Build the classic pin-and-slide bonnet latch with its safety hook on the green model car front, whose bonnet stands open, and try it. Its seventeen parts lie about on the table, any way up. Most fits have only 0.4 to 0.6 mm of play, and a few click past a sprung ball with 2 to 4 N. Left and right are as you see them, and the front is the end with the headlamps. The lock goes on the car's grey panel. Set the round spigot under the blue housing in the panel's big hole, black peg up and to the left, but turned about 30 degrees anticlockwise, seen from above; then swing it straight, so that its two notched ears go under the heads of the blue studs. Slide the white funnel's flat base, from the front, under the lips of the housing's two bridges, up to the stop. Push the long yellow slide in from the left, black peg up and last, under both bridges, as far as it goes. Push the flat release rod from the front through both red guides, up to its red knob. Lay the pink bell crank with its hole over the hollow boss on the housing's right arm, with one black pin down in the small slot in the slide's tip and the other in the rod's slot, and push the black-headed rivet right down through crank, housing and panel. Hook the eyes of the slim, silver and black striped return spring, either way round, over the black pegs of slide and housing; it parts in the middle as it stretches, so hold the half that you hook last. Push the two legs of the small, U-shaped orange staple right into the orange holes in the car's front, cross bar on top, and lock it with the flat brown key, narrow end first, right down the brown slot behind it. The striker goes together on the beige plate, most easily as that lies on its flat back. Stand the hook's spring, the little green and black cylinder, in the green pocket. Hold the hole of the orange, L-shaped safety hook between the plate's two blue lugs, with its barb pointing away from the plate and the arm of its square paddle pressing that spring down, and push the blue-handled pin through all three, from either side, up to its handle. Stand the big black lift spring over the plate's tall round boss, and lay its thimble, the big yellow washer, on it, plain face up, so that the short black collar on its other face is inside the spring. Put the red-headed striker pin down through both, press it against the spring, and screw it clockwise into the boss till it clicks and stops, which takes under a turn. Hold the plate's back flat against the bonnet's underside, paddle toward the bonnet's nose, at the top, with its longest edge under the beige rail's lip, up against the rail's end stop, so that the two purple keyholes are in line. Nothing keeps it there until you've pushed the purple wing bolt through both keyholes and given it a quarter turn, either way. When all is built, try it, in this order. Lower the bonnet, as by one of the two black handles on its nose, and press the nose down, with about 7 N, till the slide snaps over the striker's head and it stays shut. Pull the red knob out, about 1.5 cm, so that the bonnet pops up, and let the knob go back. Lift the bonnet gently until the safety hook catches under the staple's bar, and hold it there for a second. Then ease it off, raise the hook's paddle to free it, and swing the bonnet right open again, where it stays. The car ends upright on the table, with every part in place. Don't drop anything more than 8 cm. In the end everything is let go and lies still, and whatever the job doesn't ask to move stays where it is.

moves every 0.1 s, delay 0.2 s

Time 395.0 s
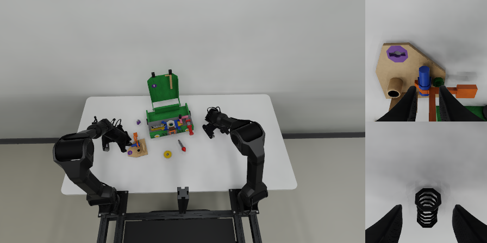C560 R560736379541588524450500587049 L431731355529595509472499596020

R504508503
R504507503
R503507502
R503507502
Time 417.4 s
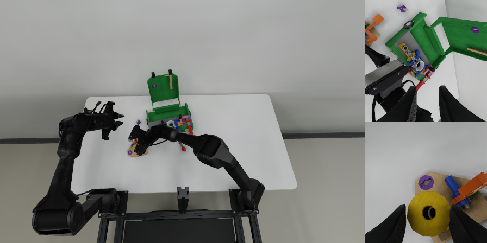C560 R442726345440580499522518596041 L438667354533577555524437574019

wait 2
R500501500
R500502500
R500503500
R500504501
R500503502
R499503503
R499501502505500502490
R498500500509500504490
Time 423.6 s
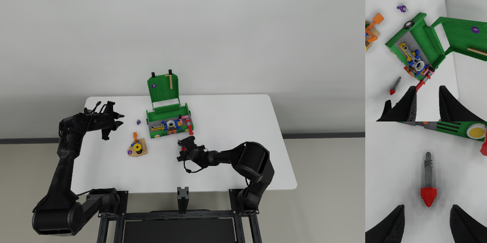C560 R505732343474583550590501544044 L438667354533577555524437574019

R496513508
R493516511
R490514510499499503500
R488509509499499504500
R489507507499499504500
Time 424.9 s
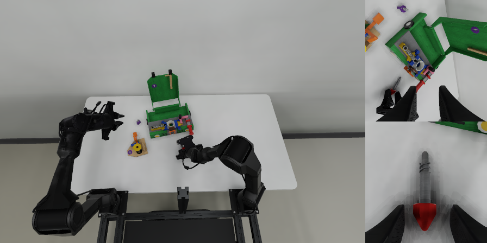C560 R504743349473583549590503544044 L438667354533577555524437574019

R494497503
R494497503501500501460
R495497503501500501460
R496498502500500501471
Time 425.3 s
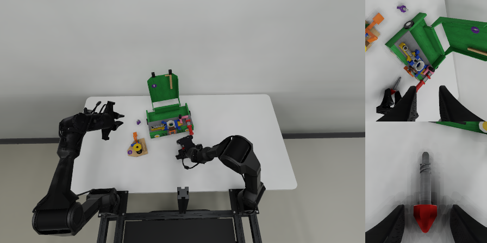C560 R503743349473583549590503544036 L438667354533577555524437574019

R497499501500500501480
R498499500500500500480
R500500499500500500480
hold
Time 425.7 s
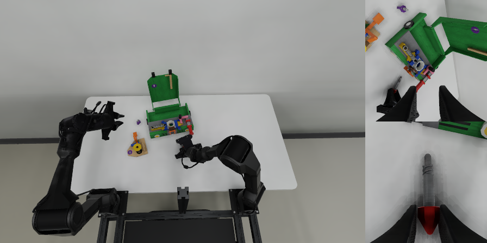C560 R502742350472583549589503545021 L438667354533577555524437574019

hold
hold
hold
R500495499
R500490499
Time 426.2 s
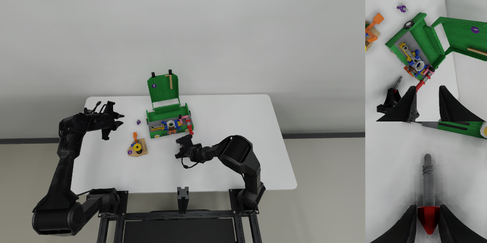C560 R502742350473583549590504544021 L438667354533577555524437574019

R500483499
R499476500
R496470498498504505490
R493466496496507510490
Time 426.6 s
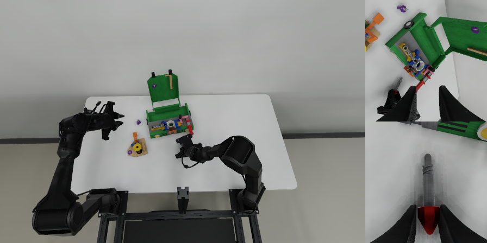C560 R503740350473583549589502545021 L438667354533577555524437574019

R489470491491512517490
R487476488488516522490
R486481484484519525490
R487484481481520526490
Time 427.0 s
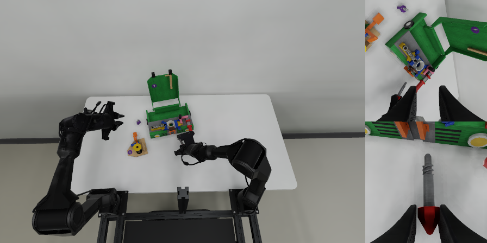C560 R501731348469583547592514535021 L438667354533577555524437574019

R491487479479520524490
R493488478478521523490
R492487480477522522490
R489486481476522521490
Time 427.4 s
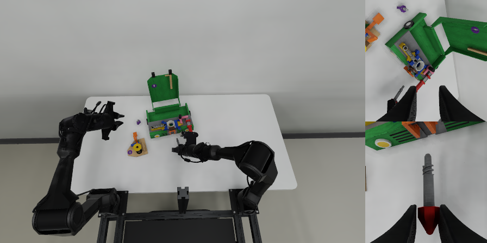C560 R497726343457581539590543509021 L438667354533577555524437574019

R484484484474521520490
R480483487473521520490
R474480491472520518490
R468476495472519518490
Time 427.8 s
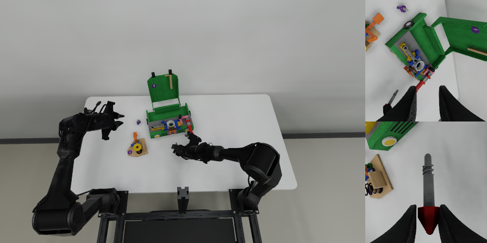C560 R493723337447579530575560474021 L438667354533577555524437574019

R462476500472519517490
R459478503471519516490
R454478507470518514490
R450477510470517513490
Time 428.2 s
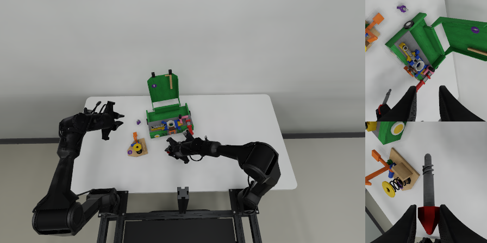C560 R481716336437575519553560440021 L438667354533577555524437574019

R446477514469517512490
R443478516469517511490
R444480515468517509490
R446482514468517507490
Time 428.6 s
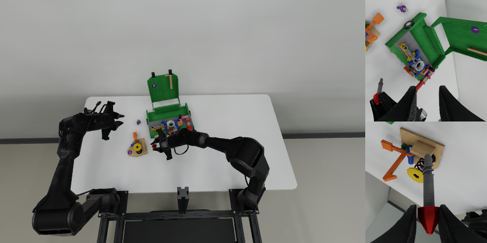C560 R463708340428569509529542414021 L438667354533577555524437574019

R455491511470515505490
R462500508472514503490
R476513503481509502490
R488522499489504500490
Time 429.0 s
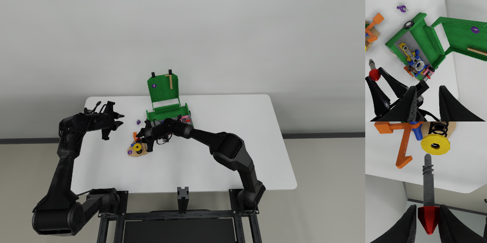C560 R446704346424565502508512401021 L438667354533577555524437574019

R495516497496501500490
R497505498
R498498498
R498497499
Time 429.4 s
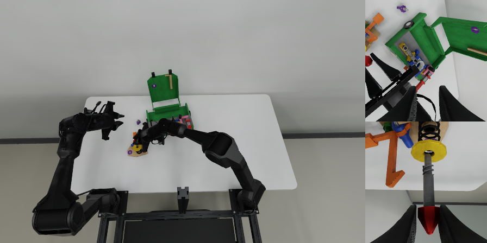C560 R442711346425566498503500400021 L438667354533577555524437574019

R498497499
R499497499
R499498499
hold
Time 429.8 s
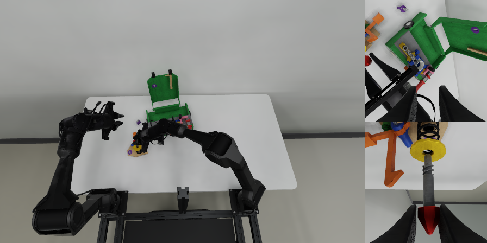C560 R442711346424565498503500400021 L438667354533577555524437574019

hold
hold
hold
hold
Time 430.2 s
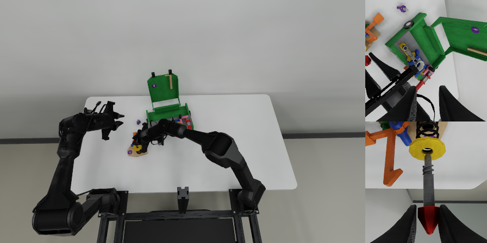C560 R442711346424565498502499400021 L438667354533577555524437574019

R500498500
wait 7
R499502501499500499490
R498504502498500498490
R498506502
R498509502
R499512500
